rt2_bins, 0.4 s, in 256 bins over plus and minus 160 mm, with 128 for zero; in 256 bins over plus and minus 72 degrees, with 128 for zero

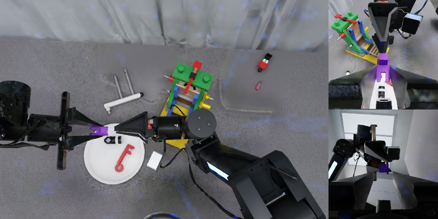R 366 101 221, -4 100 8, 6 8 -100, 34. L 363 154 217, 5 -83 -56, -100 -2 -5, 22. Camera 235 0 768, 31 -1 -95, -2 -100 0

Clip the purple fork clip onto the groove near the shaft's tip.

0 128 136 128 128 128 127 147 128 128 128 128 128 128 255
